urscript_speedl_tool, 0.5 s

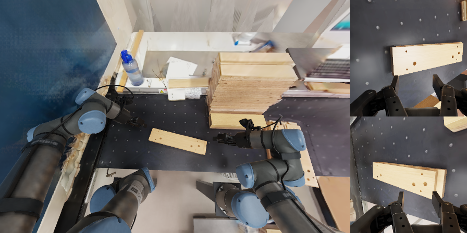R 223 628 165, -62 76 20, 75 65 -14, 47. L -203 627 251, 52 85 -6, 82 -52 -23, 56. Camera 811, -1 90 45, 100 1 0

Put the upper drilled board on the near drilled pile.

speedl(in_tool([-0.027, 0.081, 0.120, 0.27, -0.03, 0.08]), a=5) # right
rq_move(137) # right
speedl(in_tool([0.001, -0.057, 0.133, -0.23, -0.09, -0.02]), a=5) # left
rq_move(108) # left
